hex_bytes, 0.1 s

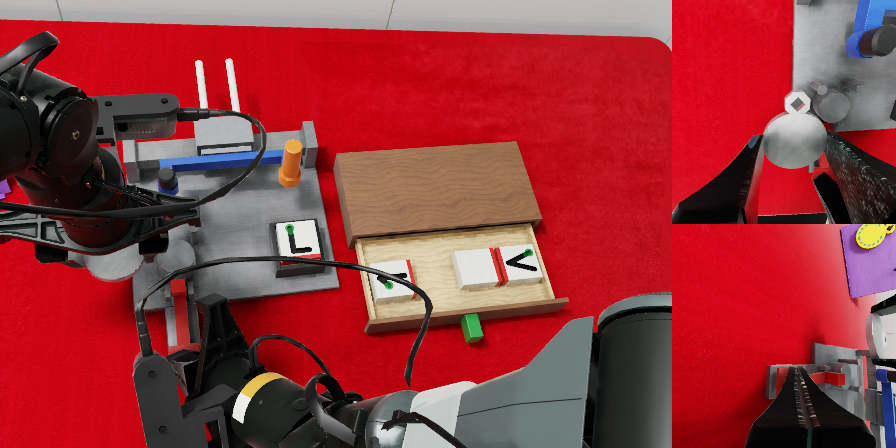R -60 654 202, -60 64 47, -18 -69 70, 0. L -129 608 293, 0 100 8, 99 -1 16, 55. Camera 690, 11 87 48, 99 -13 0

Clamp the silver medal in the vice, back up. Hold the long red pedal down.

7FB7FC7FA800800800FFF81687781780080080095C
